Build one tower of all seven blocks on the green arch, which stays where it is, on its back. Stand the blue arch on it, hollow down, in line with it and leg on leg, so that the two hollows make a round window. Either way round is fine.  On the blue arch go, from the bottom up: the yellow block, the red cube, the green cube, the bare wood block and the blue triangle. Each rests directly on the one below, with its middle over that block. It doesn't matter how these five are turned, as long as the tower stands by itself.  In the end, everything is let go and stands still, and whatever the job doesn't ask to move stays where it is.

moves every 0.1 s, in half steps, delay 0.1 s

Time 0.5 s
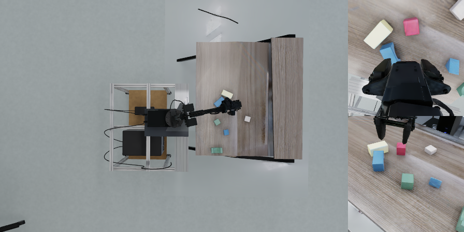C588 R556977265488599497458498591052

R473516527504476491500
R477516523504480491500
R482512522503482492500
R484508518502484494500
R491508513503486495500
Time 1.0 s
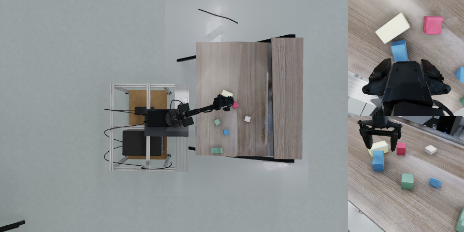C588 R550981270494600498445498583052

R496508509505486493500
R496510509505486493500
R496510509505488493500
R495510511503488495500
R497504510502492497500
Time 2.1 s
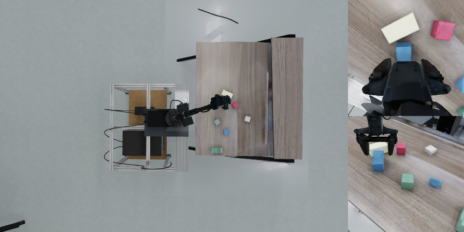C588 R549985271498600499435500576052

hold
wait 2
R499510502
R495520504499502502500
R494528501
R497528500
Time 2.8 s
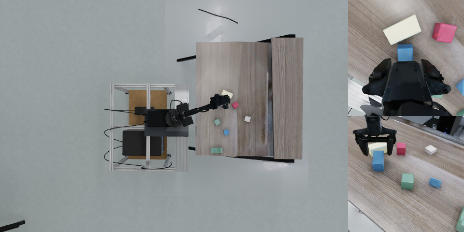C588 R549986272501600500433500575052

R498528499
R498524499
R498520499
R497516498
R498516499
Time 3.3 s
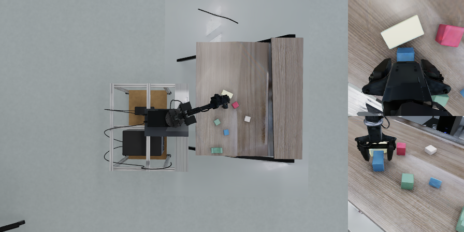C588 R549991272500600500433500575052

R498518499
R498518499
R498510499499500502462
R498506499499500502462
R498504499499502502475
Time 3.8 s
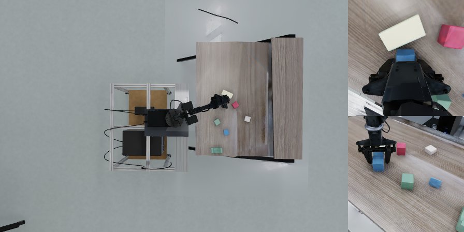C588 R549994272500600500433500575034

R497504500499502502484
R497504500499502502484
R498504499499500502484
R498504499
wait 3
R490482486500508500490
R481464474500514500490
R472444443501522498490
R471430420502528497490
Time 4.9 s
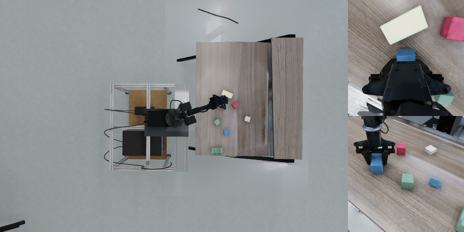C588 R546992270499600499436500577030

R484442412501528496490
R495458418501524496490
R495468420500522497490
R496478448501516498490
R500484446501518498490
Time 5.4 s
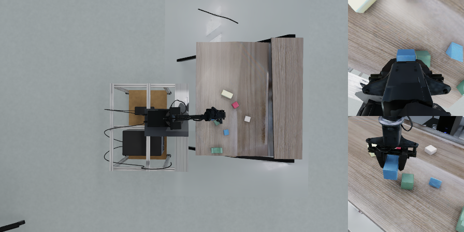C588 R542982252500600499451501587030

R503486434501518498490
R504486419501522498490
R502488445500518500490
R504490446500518500490
R509490433501518498490
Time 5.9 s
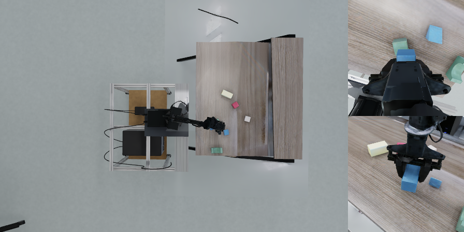C588 R542980239500600499462501592030

R510492421501522498490
R505494445502518501490
R502494445502518501490
R506492433502518501490
R507494424501520498490
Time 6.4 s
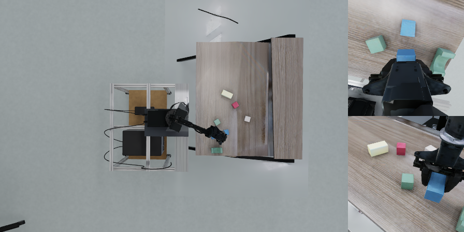C588 R544980225500600499473501596030

R501496447503516500490
R501498457502514501490
R503498458500514500490
R502498460500514500490
R500498463502512501490
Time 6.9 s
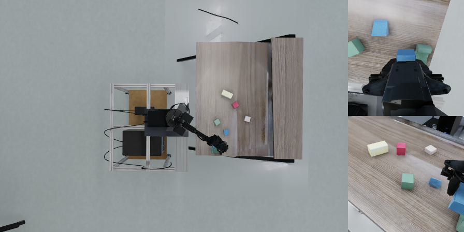C588 R546980213501600499484501599030

R500498468501510498490
R498498479500508500490
R499498484501508498490
R500500486501508498490
R503504485501510498490
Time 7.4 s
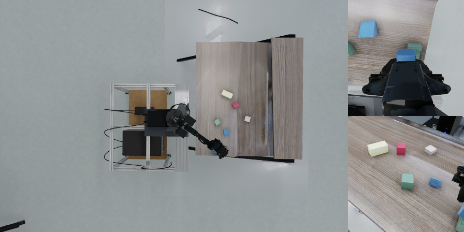C588 R546982208500600500490500599030

R503504485500510497490
R502504484500510497490
R502498487500508497490
R503494490500506497490
R503492492
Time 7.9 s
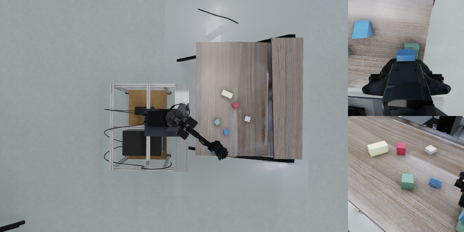C588 R546984207498600502493498600030

R502492494
R503492495
R503492495
R502494494
R500496497
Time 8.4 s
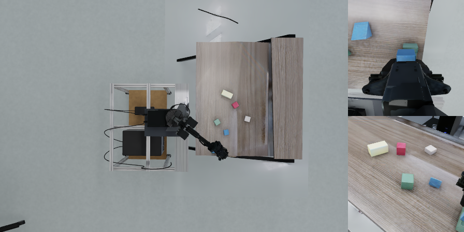C588 R546983206499600501494499600030

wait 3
R496508499
R492512497500502503490
R490514497
R494516498
R498516499
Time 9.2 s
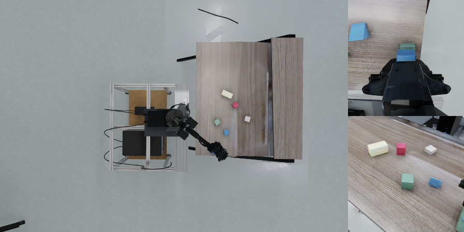C588 R546984205501600501496500600030

R497516500
R497512500
R496510502
R497508500
R497506500
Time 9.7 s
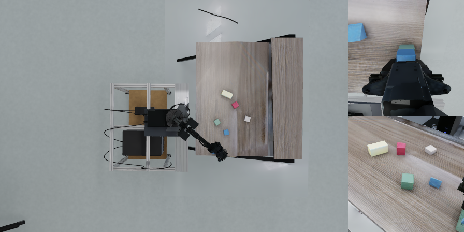C588 R546986205500600500496500600030

R497506500
R497504500
R497504500
hold
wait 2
R499502502499500502515
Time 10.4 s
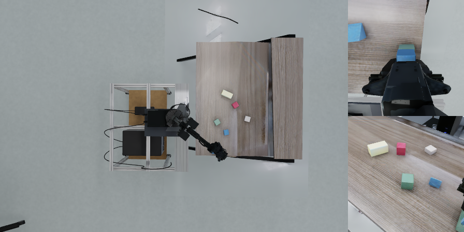C588 R546986205501600500496500600030

R500502500499500502515
R499502502502500501512
hold
hold
hold
